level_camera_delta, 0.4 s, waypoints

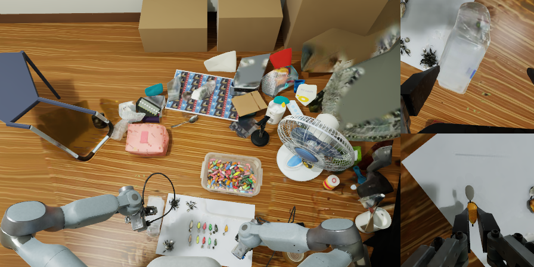R 173 1504 164, 0 100 -1, -79 0 62, 11. L -293 1368 265, 0 100 0, -94 0 -33, 101. Camera 1560, -2 89 46, 100 2 0

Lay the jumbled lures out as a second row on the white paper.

R463501505501474500495 L500500500500500500501
